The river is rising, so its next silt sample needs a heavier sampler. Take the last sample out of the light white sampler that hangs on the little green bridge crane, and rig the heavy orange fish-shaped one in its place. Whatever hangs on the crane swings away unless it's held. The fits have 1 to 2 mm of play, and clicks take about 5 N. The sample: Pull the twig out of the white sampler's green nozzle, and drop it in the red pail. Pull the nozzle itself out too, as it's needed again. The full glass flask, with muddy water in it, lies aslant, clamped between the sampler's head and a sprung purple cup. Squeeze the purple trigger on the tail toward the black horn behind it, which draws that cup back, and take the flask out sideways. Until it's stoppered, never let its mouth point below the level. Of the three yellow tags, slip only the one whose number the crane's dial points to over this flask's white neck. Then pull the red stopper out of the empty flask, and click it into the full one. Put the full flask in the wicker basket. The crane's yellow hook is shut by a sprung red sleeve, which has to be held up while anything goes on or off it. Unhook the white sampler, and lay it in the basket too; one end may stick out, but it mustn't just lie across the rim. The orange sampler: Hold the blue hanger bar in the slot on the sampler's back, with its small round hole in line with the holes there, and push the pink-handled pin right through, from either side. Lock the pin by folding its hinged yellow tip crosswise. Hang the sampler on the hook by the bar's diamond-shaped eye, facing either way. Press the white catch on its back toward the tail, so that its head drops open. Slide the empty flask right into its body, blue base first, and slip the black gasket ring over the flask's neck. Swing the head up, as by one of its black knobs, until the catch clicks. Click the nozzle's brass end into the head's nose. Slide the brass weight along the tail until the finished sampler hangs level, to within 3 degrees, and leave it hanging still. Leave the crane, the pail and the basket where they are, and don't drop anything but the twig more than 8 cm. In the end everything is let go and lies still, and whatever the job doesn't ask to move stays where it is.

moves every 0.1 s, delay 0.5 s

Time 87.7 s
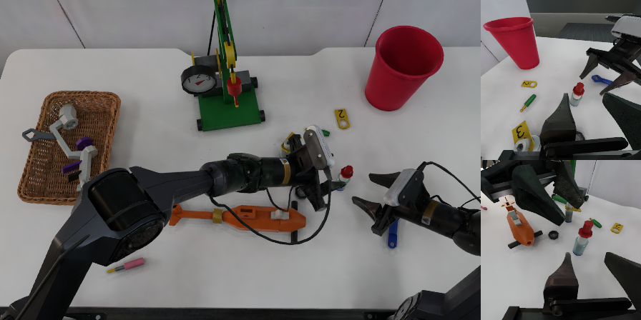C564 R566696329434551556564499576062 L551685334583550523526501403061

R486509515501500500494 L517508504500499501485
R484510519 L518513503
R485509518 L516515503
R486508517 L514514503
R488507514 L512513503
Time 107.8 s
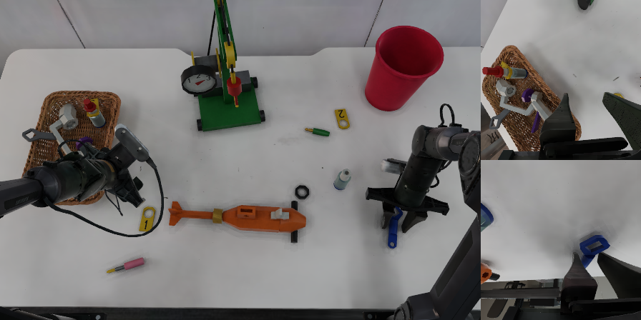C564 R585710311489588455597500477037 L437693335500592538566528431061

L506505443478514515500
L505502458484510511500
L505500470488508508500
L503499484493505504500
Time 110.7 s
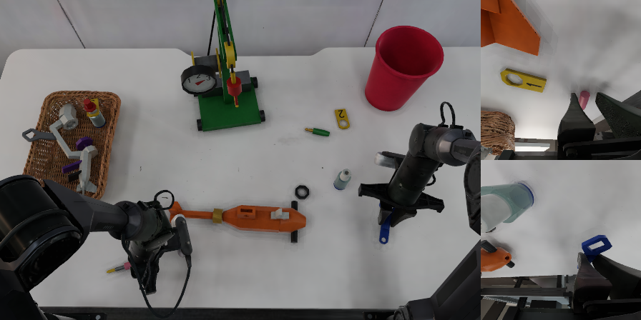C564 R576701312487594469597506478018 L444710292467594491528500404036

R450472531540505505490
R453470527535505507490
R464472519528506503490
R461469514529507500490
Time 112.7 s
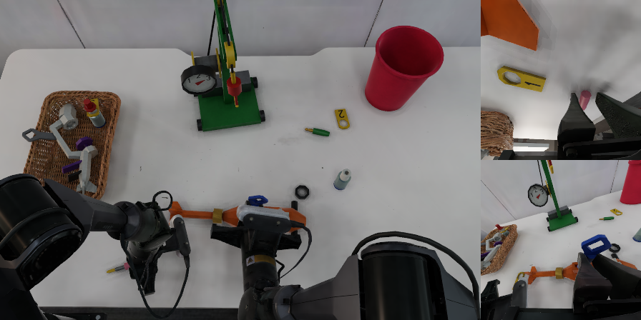C564 R506679315495548588597524493018 L443710292467594491528500404036

R500498501
hold
hold
hold
hold
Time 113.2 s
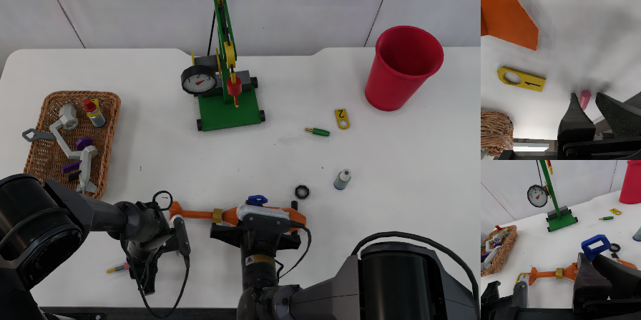C564 R506678315495547588596525492018 L443710292467594491528500404036

L500499500500500500464
L500498500500500500464
L501498501500500500479
L501498501500500500487
L501490501500501500487
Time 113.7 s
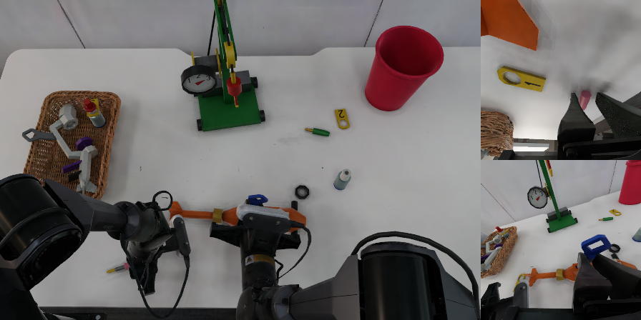C564 R506678315496547588596525491018 L443710292467594491528500404036

L501481501500501500487
L504475504502506495490
L508472507504510491490
L514476511508517486490
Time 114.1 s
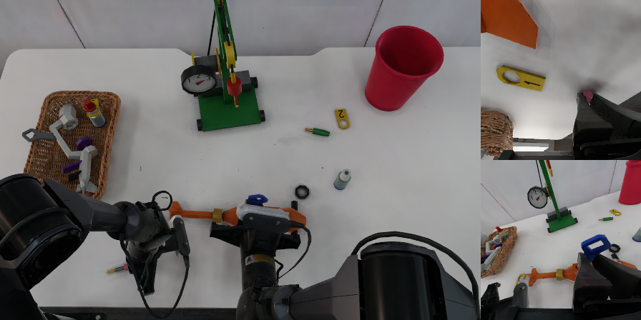C564 R506678315496547588596525491018 L443710292467594490529500404014

L516481514510521482490
L520484517513525480490
L523484519515527479490
L525482520517527479490
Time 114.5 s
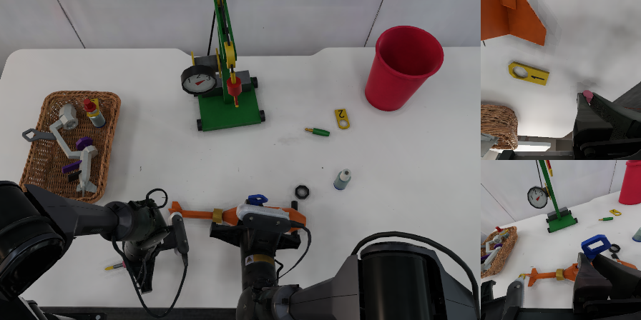C564 R506678315496547588596525491018 L443705293470595493525501403014

L526482519518527480490
L526481519520527481490
L527480518522527482490
L528479518524526484490
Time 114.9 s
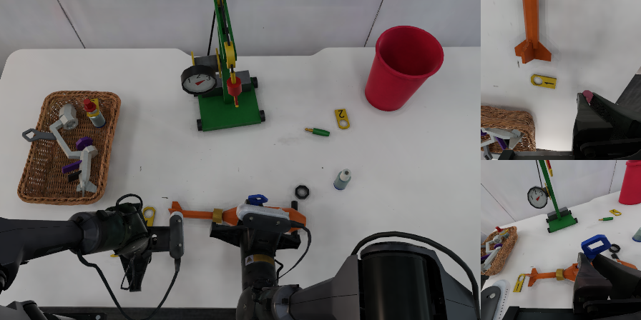C564 R506678315496547588596525491018 L447700297488599508505508400014

L529478517526525485490
L531477517528524486490
L531476518530522487490
L537478518529521486490
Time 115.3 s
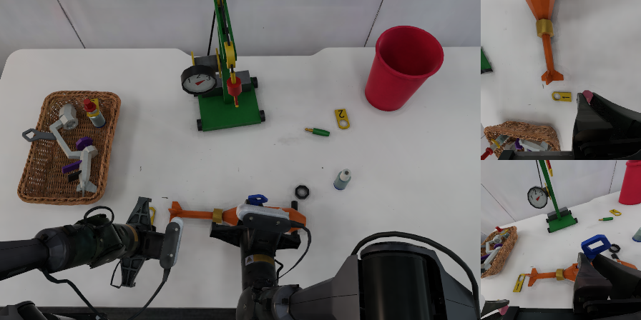C564 R506678315496547588596525491018 L454695302514596525480528406014

L542482517528522486490
L542484515525520488490
L539484512524519489490
L530486509519514491490
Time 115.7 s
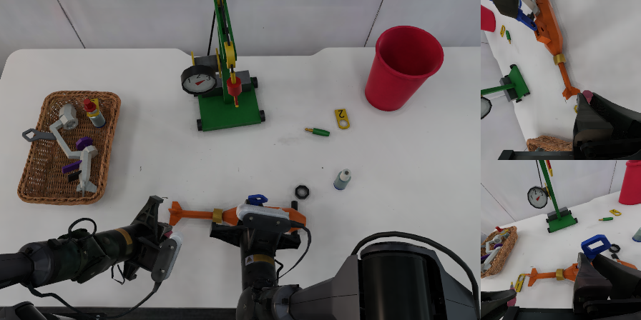C564 R506678315496547588596525491018 L463691306539582541462555426014

L524487508515510493490
L516489506510506495490
L510491505506503497490
L507493504504502498490
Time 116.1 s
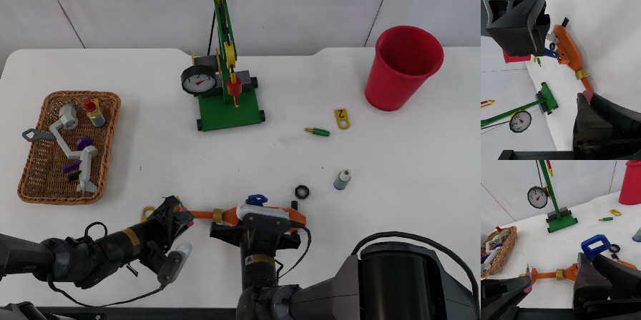C564 R506678315496547588596525491018 L475687310560563549457577453014

L506494504503501498490
L506494504503501498490
L506494504503501498490
L505495503
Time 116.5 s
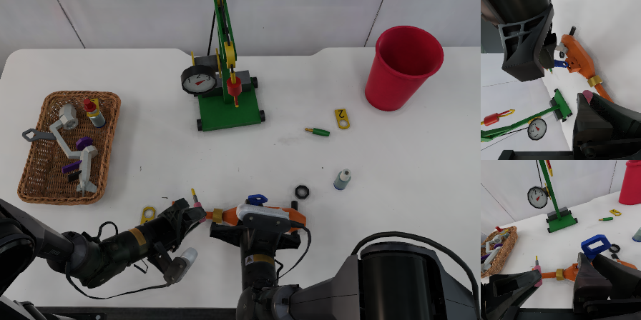C564 R506678315496547588596525491018 L480685312568553550458585468014

L503497501
L502499500
hold
hold
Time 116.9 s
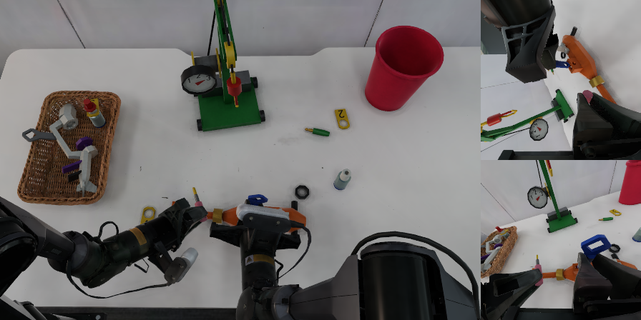C564 R506678315496547588596525491018 L481685312569552550458586470014

hold
hold
R500501502501499498490
R501501504502498497490
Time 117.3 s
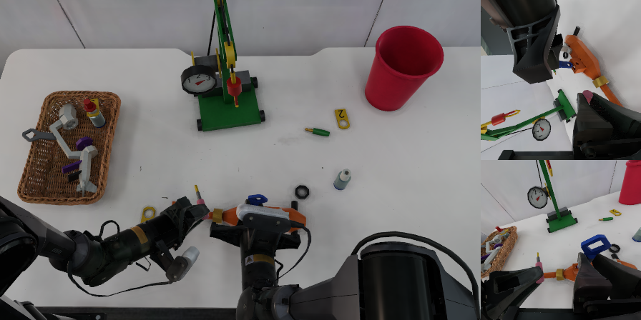C564 R506678315496547588596525492018 L482684313570550551459586471014

R501501503502498497490
R500499502
hold
hold
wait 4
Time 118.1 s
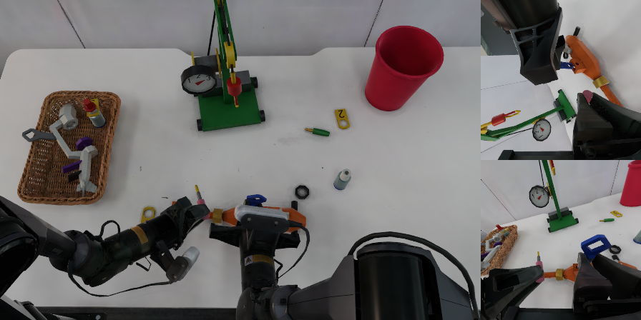C564 R505678315495546589597523493018 L482684313570550551459586471014

hold
hold
hold
R501501501
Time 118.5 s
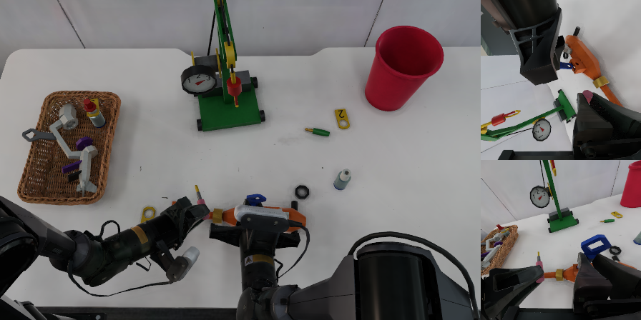C564 R505678316495545589597523494018 L482684313570550551459586471014

R502501502500501500490
R502501502
hold
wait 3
R499499499
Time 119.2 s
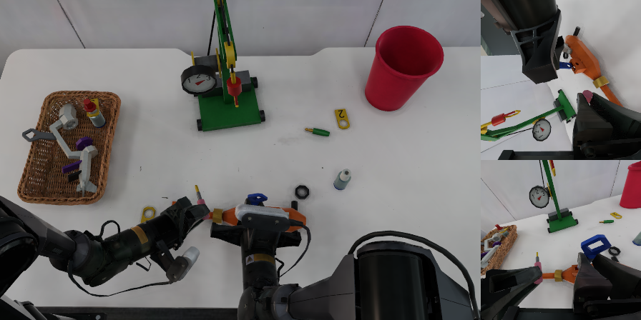C564 R506678316495545589597522494017 L482684313570550551459586471014

R498498498499500502490
R498499499
R498499499
R498499499
R498499498
R498499498
R498499499
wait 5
R499501499
R498502499
